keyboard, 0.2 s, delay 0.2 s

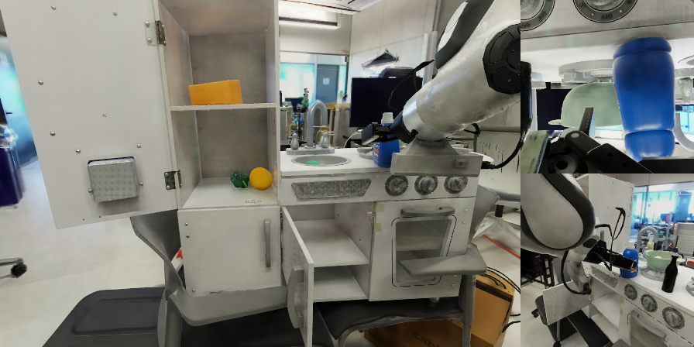R 301 87 598, 9 38 92, -99 -1 10, 88. Camera 411, -1 25 97, 100 3 0

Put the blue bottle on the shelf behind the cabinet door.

> r1 x1
